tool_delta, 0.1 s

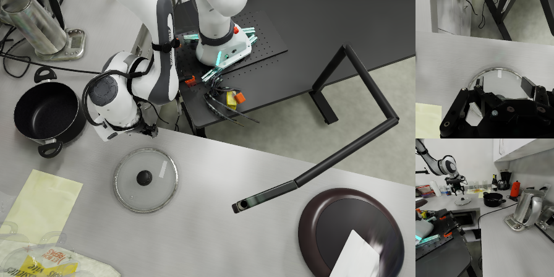R -229 859 311, 0 100 5, 99 1 -14, 75. Camera 1005, 0 95 33, 100 0 0

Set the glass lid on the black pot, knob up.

R418516529498496497501
